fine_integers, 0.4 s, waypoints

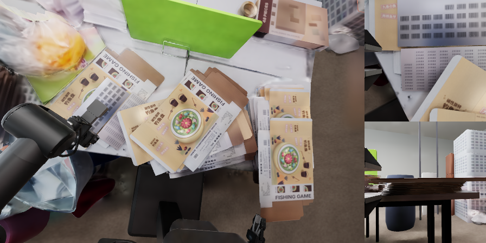R -25 -429 38, 98 -22 1, 1 0 -100, 34. L 295 442 197, 0 0 -100, -48 -88 0, 24. Camera 298 197 939, 15 -15 -98, 13 -98 17
-2502,-42879,3820,-10888,13656,-13674,3374,29513,44169,19742,-30417,7792,48,2434

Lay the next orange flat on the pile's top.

1409,-40264,4254,-7477,17427,-17338,3420,29516,44164,19738,-30419,7784,54,2546
